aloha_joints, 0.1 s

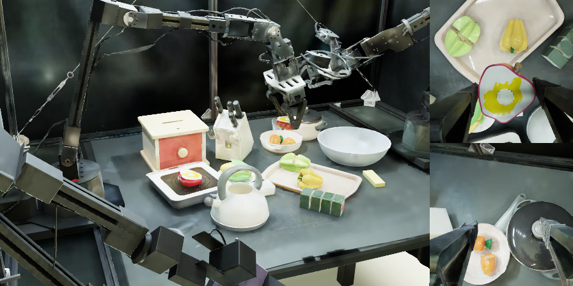R joints -22 -25 56 -74 30 111, 214 -200 167, 70 44 -57, 38 -90 -23, 60. L joints -5 17 -8 1 63 -2, -32 -28 169, -2 -30 -95, -100 7 0, 52. Camera -1009 497 580, 87 -30 -39, -33 -94 0
[-0.079, 0.293, -0.139, 0.014, 1.106, -0.028, 0.87, -0.387, -0.441, 0.983, -1.297, 0.532, 1.941, 1.00]

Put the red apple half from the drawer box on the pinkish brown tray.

[-0.104, 0.434, -0.294, 0.002, 1.124, 0.028, 0.62, -0.387, -0.441, 0.983, -1.297, 0.532, 1.941, 1.00]
